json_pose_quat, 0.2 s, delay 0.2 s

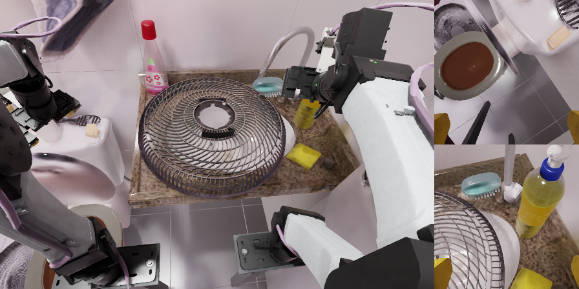R 291 -288 225, 72 -26 -65, -30 -95 5, 94. L 326 352 97, 22 31 -93, 83 -55 2, 94. Camera -87 0 553, 58 -11 -81, -11 -99 6
{"right": {"position": [0.291, -0.288, 0.225], "rotation": [0.084, 0.898, -0.127, 0.412], "gripper": 0.094}, "left": {"position": [0.326, 0.352, 0.097], "rotation": [0.084, -0.863, -0.466, -0.173], "gripper": 0.094}}

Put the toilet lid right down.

{"right": {"position": [0.299, -0.306, 0.223], "rotation": [0.114, 0.855, -0.170, 0.477]}, "left": {"position": [0.334, 0.385, 0.054], "rotation": [0.112, -0.792, -0.579, -0.155]}}
